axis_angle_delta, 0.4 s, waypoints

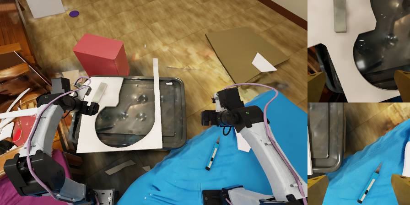R 318 -260 216, 36 -1 -93, 0 -100 1, 84. L 409 353 176, 41 -10 -91, -26 -97 -1, 93. Camera 49 7 878, 47 1 -88, 0 -100 -1

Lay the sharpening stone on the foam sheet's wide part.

right position: 0.0 0.0 0.0; rotation: 0.71 -0.68 -0.17 0.1; gripper: 8.5
left position: -0.1 0.0 -0.2; rotation: -0.65 0.26 -0.71 0.5; gripper: 9.4
